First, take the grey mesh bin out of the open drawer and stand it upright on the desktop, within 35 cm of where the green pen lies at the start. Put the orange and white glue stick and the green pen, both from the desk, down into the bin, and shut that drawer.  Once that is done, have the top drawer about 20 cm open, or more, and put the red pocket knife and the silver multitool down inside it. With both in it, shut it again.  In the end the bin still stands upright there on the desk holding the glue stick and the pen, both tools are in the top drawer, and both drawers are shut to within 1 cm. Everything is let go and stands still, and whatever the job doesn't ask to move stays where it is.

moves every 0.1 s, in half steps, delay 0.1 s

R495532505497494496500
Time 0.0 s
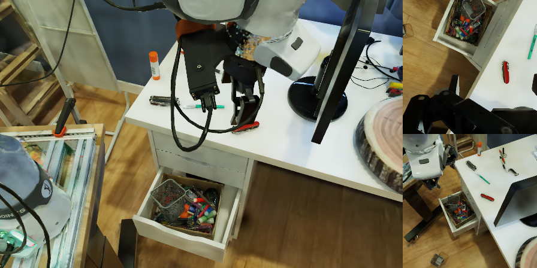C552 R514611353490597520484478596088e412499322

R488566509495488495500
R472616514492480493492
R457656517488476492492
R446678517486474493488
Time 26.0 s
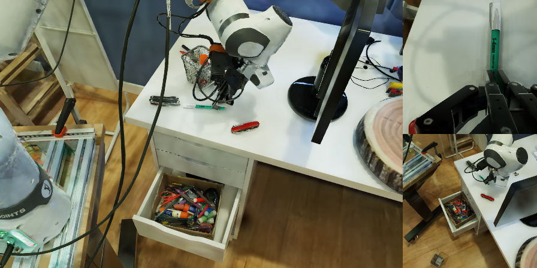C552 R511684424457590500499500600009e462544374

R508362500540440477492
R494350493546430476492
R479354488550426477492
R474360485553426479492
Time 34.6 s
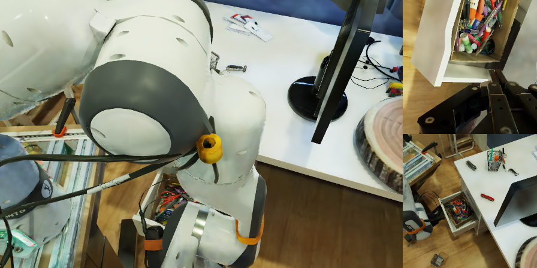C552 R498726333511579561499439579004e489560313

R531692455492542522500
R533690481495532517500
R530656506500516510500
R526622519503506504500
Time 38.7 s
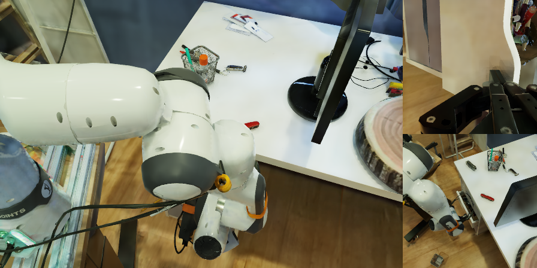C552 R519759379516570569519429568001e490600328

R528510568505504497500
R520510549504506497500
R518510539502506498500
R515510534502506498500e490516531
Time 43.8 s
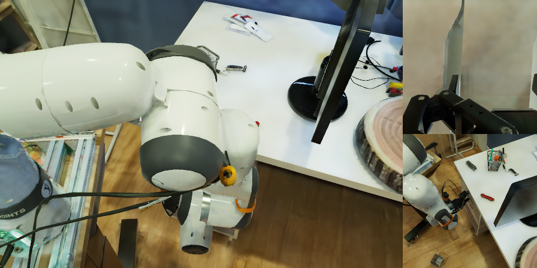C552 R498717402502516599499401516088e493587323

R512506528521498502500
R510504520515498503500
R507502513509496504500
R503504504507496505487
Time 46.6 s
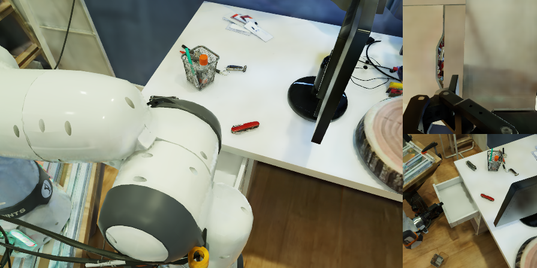C552 R482718351504526596501403526089e490583303

R487482448442494504500
R485470448456494503500
R486460452465496501500e487400527
R491466467478500501500e488428511
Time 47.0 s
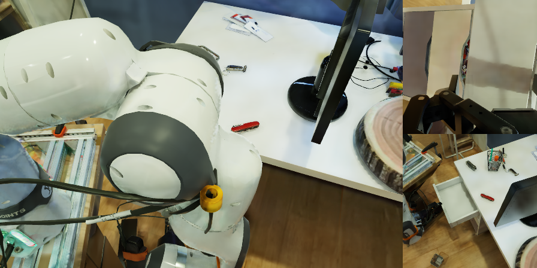C552 R480715345501549587501413549089e491567310

R498476480486500501500
R500488488492500500500
R502496489494500499500
R504500491494500499500
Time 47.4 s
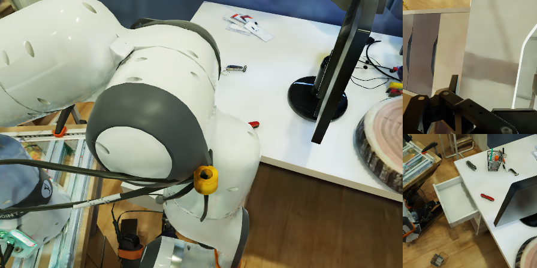C552 R479713344501551586501414551089e490562311

R504502491494500499500
R507500492
R505498495
R504496497
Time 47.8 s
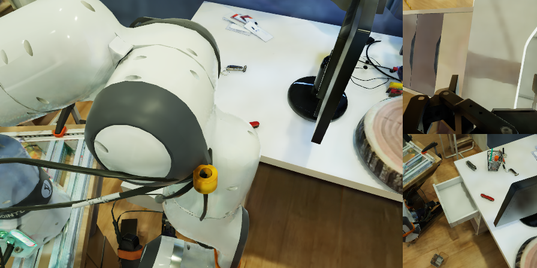C552 R480713343501553585501415553089e490562311

hold
hold
hold
hold
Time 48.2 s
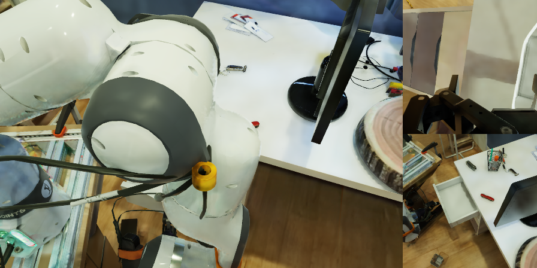C552 R480712342501553585501415553089e490560311

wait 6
R508492490496482501500
R514482481490464502500
R535454474484436501500
R560430473479418498500
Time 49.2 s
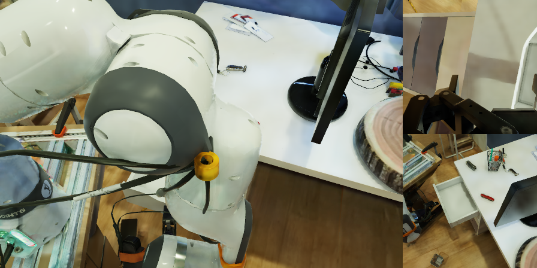C552 R480711340490556583494417555089e489557316

R572392483471418498500
R572362491464424495500
R556346515456450493500
R541338532453474491500
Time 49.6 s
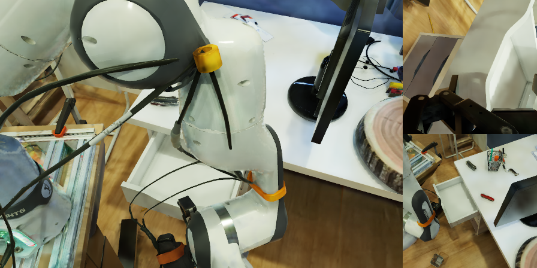C552 R492695338463568563469427561089e481541330

R541352569446492487492
R549366596444500485492
R567402625443502483486e376402550
R583434644443504483492e410448560
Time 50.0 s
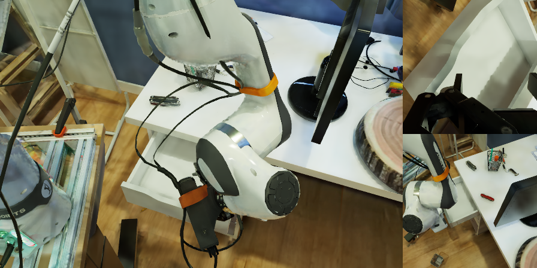C552 R502676352467585540462449577079e464523343

R596470647445504483485
R606498643448504484492
R607516641449502488486
R609530639447502493492
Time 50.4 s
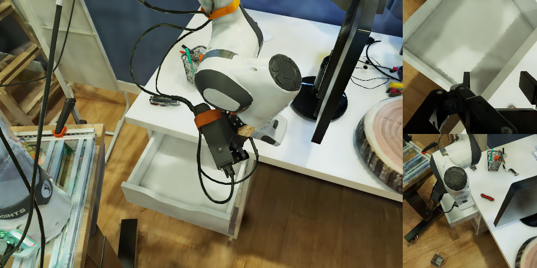C552 R514669377475595519461472588063e454519354

R609538622448502495486
R608542608450502494491
R596540580462502494492
R582536560473502496500
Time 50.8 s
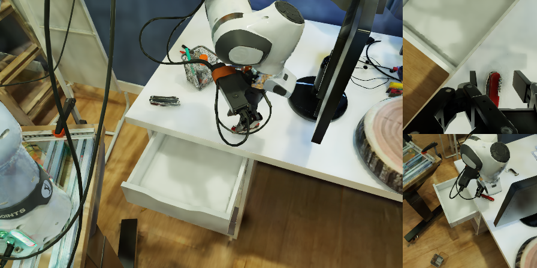C552 R526671397479598499462493592049e454528367

R559528529481500498500
R540520506486500501500
R525514493490498502500
R516510490490498502500
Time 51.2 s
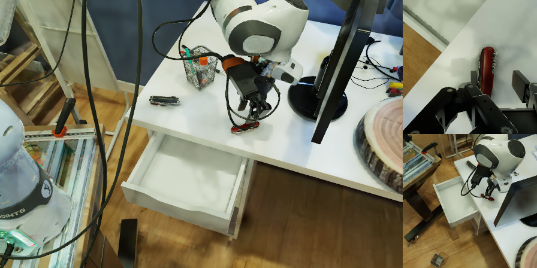C552 R532673401481598495463497593047e455535373

R511510492492498502500
R509510492493498504500
R507510494495498503500
R507508496
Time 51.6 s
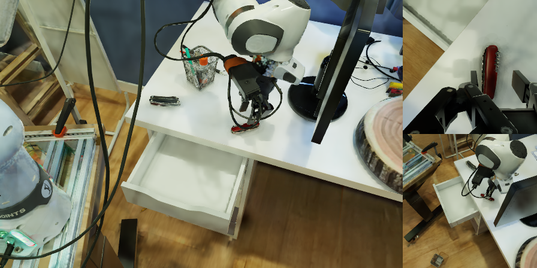C552 R532674401481598493462499592047e456536373

R505506497
R504502499
hold
R498498502
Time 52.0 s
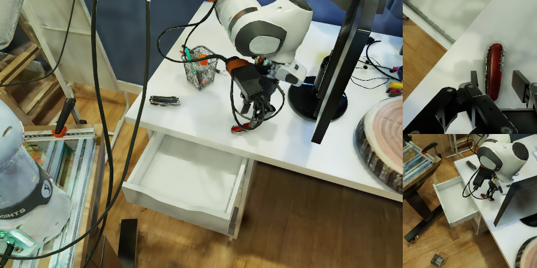C552 R534675400480598491462501592047e457538374

R496498503
R495498503
R495498503
R496498503
R496498501
hold
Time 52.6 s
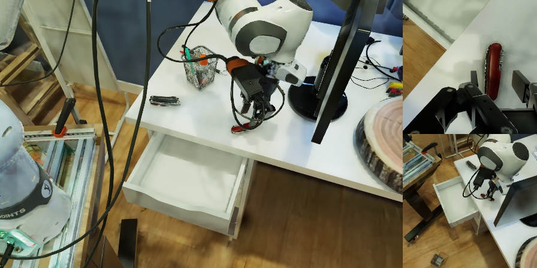C552 R533675400480598492462500592047e457538374

hold
R497520507502506498500
R497544515502512498500
R499556515502512498500
R502566512502510498500
R508564509501506496500
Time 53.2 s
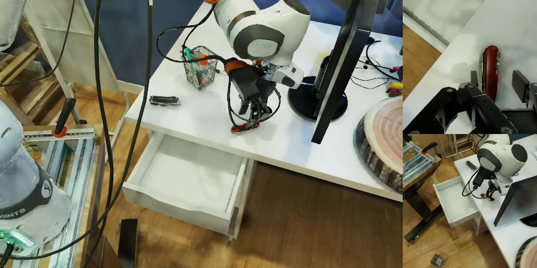C552 R531679402479597492466500594047e458540374

R512558508501504496500
R513542505
R513528505502500498500
R513518505
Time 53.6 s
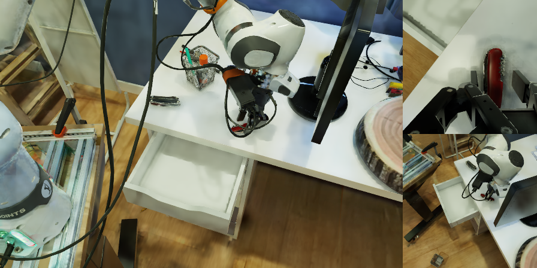C552 R531685401479597492466501594047e459543376

R513514505
R511514506502500498460
R509514506502500498460
R507514505502500498460
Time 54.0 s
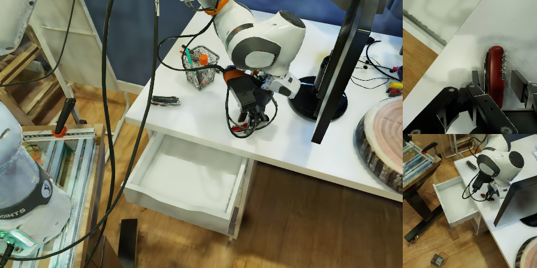C552 R532685402479597492467501594035e460544376

R507512503502500498466
R503480495500498500474
R497452486496496501478
R500434492498498500478
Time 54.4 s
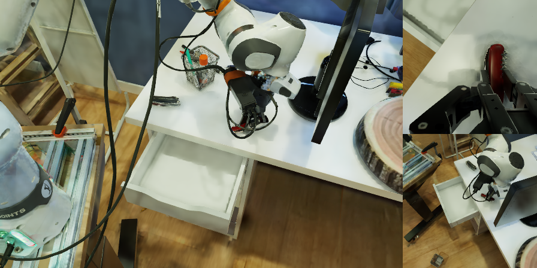C552 R533686402480598493467500594023e460544376

R498420500500498500478
R490428502
R484444499
R480462490
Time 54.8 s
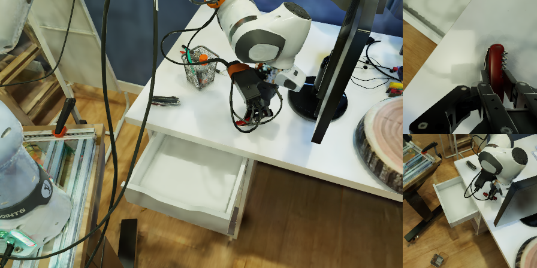C552 R535679404482598494467499594023e459542375

R478474484
R478478482
R481478486
R484480491
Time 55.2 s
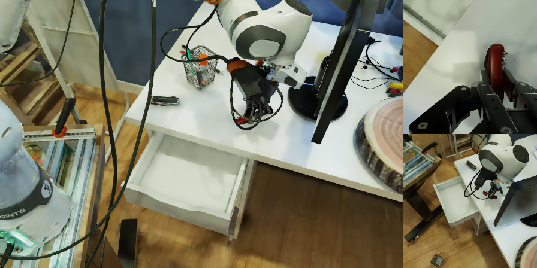C552 R534678403480598493466500594023e458540375

R489486496
R495492497
hold
R502504500
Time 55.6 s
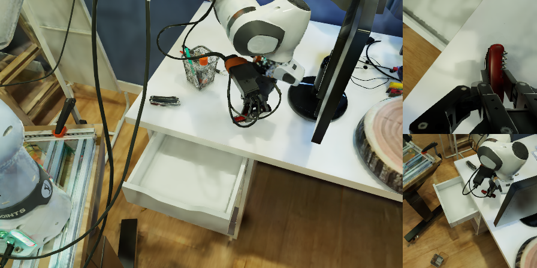C552 R532675402480598493466500594023e457538374

R504506501
R505504503
R505504503
R505504503
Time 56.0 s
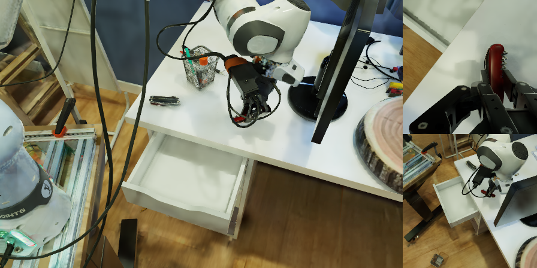C552 R532675402480598492466500594023e456538374

R505504503
R505504503
R505504503
R505504503
R497488484499504496490
R491472465501506494490
R458466427501510496490
R423464396504512497490
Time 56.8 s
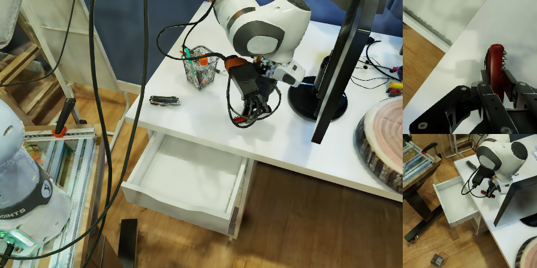C552 R532674398481598492468502595023e455535373

R391474371506516499490
R371486359508518500490
R368530368508514500490
R373568381508512500490
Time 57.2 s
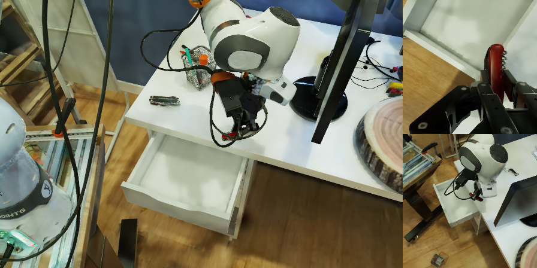C552 R519675379481598493477503597023e452528368

R402614414508508498490
R434646438505506497490
R468670462
R491686475e605634523
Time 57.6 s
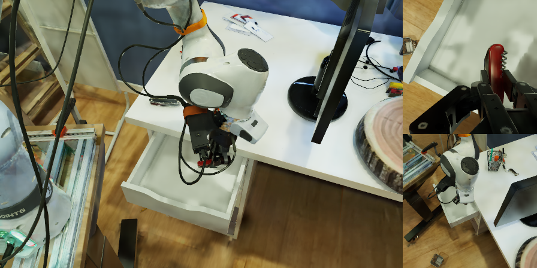C552 R506692368480598496481500598023e456531368

R505676487e599638516
R515660495
R520622498
R523588501
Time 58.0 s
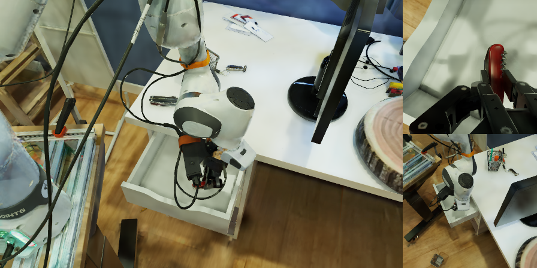C552 R504715366480598494481502598023e467546371

R517552503504500499490
R511526502504498501490
R509512502504498501520
R504506501504500501520
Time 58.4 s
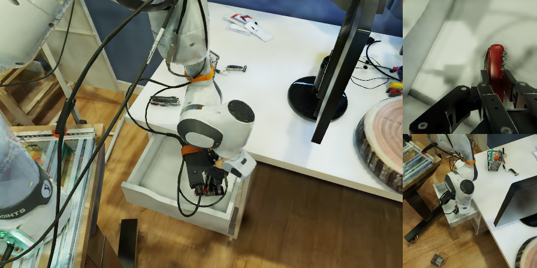C552 R505721367480598494480502598023e470554371

R502504500504500501520
R500506498502500502512
R499506496
R499506496
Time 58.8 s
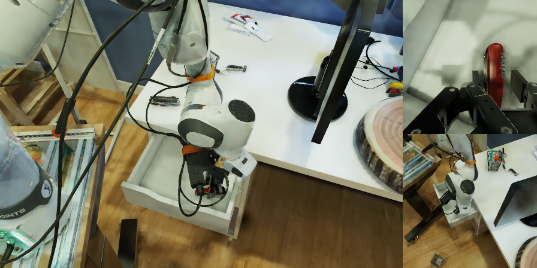C552 R505721367480598494480502598043e470554371

R499506496
R502504498
hold
hold
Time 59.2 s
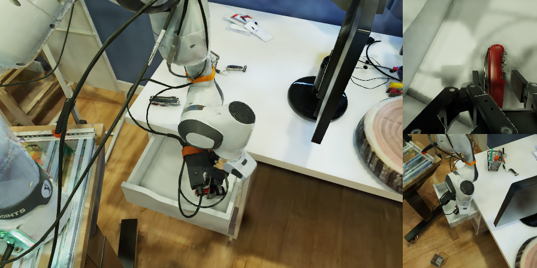C552 R505722366480598495480501598043e470554371

hold
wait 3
R493468497500500502500
R491436496499498504500
R491386496499500504500
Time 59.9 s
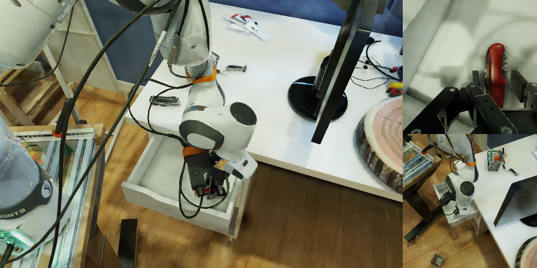C552 R506721366479598496481500598043e469552371

R489338496498502502500
R478300504498506500500
R466280513498512500500
R442286543498516500500
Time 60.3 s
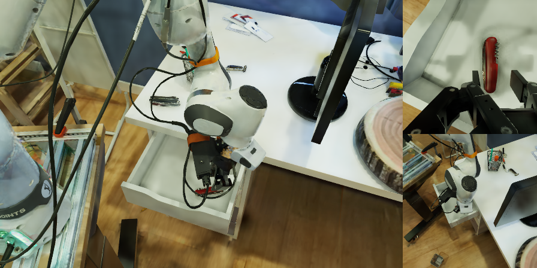C552 R509700367479598496482500598043e461539369

R420300568498518500500
R395348604496518501500
R381390627496518501500
R375440647498522500507e419448484
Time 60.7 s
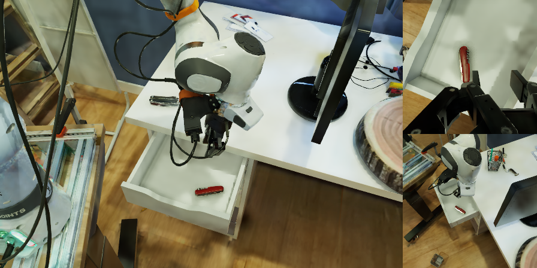C552 R500676383478598498490499600043e446521365

R379474656498524500507e440476504
R387494652498524500508
R399504652498522498500
R412506647497518496500
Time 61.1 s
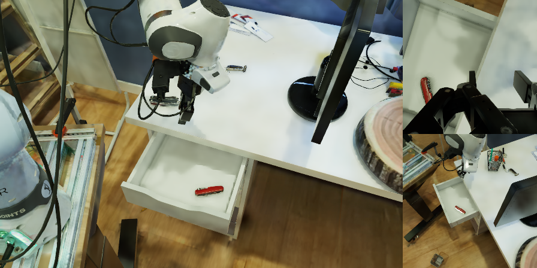C552 R481673407475597501499499600053e436518367

R420510643497516496500
R448514613497510495500
R473516585496506491500
R496514548496504493500
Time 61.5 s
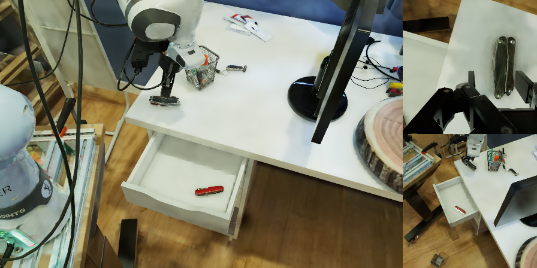C552 R470673426476597501503499600053e431520372

R507512523496504493500
R509508506497504495500
R508506500497504495500
R506504501499504494500
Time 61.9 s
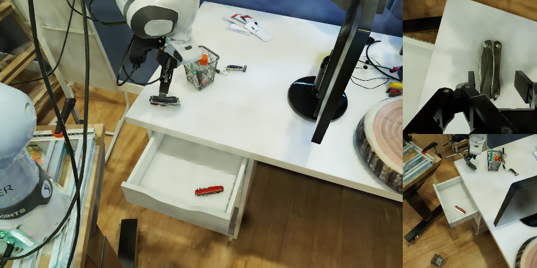C552 R470674429477597501503500600053e431521374

R506504501499504494500
R504502499
hold
hold
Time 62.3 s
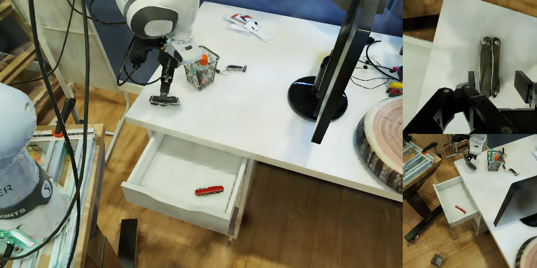C552 R471675429479598501505500600053e431522374

R498502498
R497500496
R497500496
R499500496
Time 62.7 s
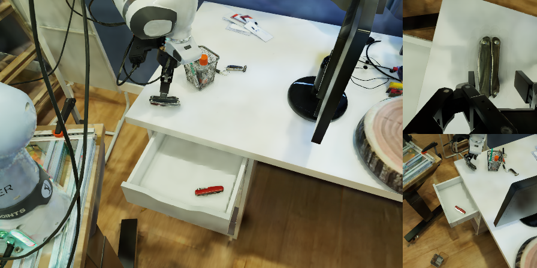C552 R471675430479598501505500600053e430522375

R499500496
R499498496
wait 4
R498520502
R499544504
R497558505
R497566507
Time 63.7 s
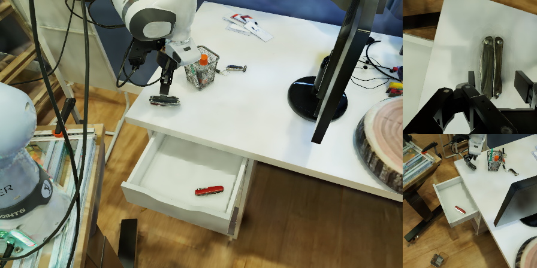C552 R470678428480598500505501600053e431523376

R500562508
R505554513
R508538517505500503500
R506524517505500505500
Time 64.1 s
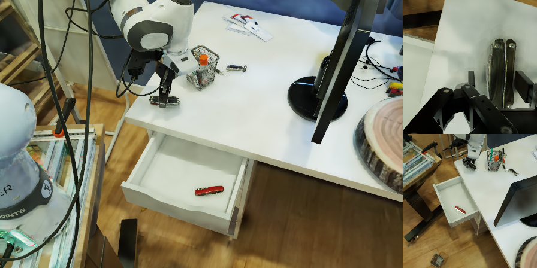C552 R469685427481598498505503600053e432527379

R506516517505500505500
R504510518505500505500
R504510518505500505460
R502510518505500505460
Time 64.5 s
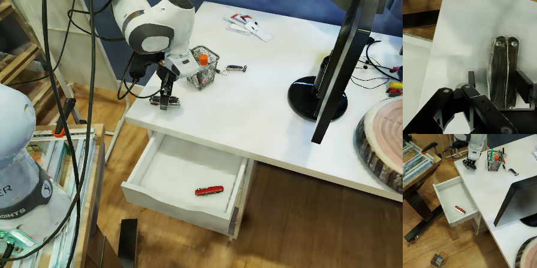C552 R470686427481598499505502600050e432528380

R501510516505500505460
R501512514505500505460
R498486509503500505469
R496458503499498506469
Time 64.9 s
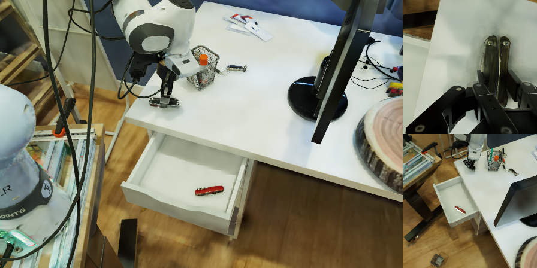C552 R470686428480598500505501600032e432528380

R497440507501498504469
R500422510502500502490
R498430509
R492446502
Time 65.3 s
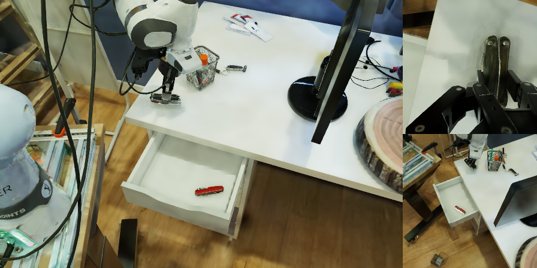C552 R472680430480598502505499600032e432526378

R488464490
R487476484
R486480482
R488480484
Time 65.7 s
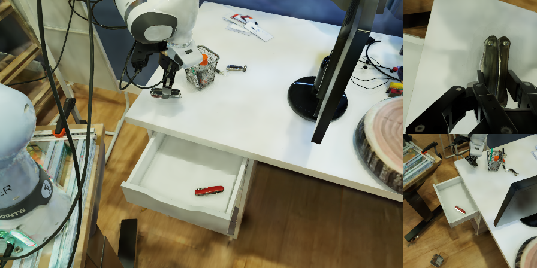C552 R471678430480598502505499600032e431524376

R490478490
R492482493
R495488497
R498494498
